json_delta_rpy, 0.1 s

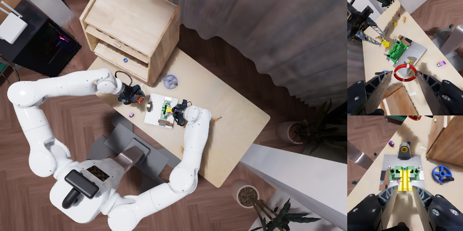R 501 -106 141, -19 46 -87, 92 38 0, 35. L 437 107 188, 10 -53 -84, -84 41 -36, 56. Camera 429 -148 1280, 4 3 -100, 58 -81 0

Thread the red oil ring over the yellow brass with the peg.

{"right": {"grip": 0.00}, "left": {"position": {"x": 1.2, "y": -8.3, "z": -3.4}, "rotation": {"roll": -3.0, "pitch": 1.6, "yaw": 2.7}, "grip": 0.19}}
